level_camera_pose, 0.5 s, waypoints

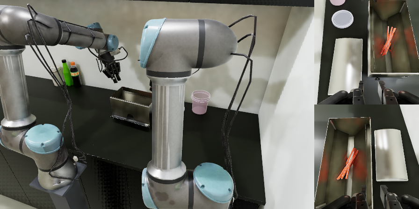R -24 549 1012, -31 94 14, 42 0 91, 29. L -238 547 1109, 32 94 -15, -42 0 -91, 30. Camera 744, 0 54 84, 100 1 0
R494637503469594514542500591029 L440637527532594485458500409030

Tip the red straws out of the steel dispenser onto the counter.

R479635476448582524542500591030 L444635492552582477459500409030
